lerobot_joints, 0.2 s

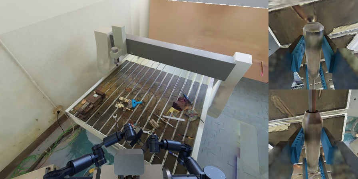R joints 143 -93 17 99 46 -101 37, 328 -99 87, 13 16 -98, -77 64 0, 23. L joints -126 -118 153 -68 -28 92 -122, 369 -48 89, -2 -29 -96, 76 -63 17, 23. Camera -72 -34 1257, 69 1 -72, -1 -100 -3
{"right_j1.pos": 143.3, "right_j2.pos": -93.4, "right_j3.pos": 17.0, "right_j4.pos": 98.7, "right_j5.pos": 46.2, "right_j6.pos": -101.3, "right_j7.pos": 37.3, "right_grip.pos": 26, "left_j1.pos": -125.7, "left_j2.pos": -118.3, "left_j3.pos": 153.0, "left_j4.pos": -68.3, "left_j5.pos": -27.5, "left_j6.pos": 91.8, "left_j7.pos": -121.6, "left_grip.pos": 25}

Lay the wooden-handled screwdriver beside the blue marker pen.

{"right_j1.pos": 143.3, "right_j2.pos": -93.4, "right_j3.pos": 17.0, "right_j4.pos": 98.7, "right_j5.pos": 46.2, "right_j6.pos": -101.3, "right_j7.pos": 37.4, "right_grip.pos": 0, "left_j1.pos": -125.7, "left_j2.pos": -118.3, "left_j3.pos": 153.0, "left_j4.pos": -68.3, "left_j5.pos": -27.5, "left_j6.pos": 91.8, "left_j7.pos": -121.6, "left_grip.pos": 47}
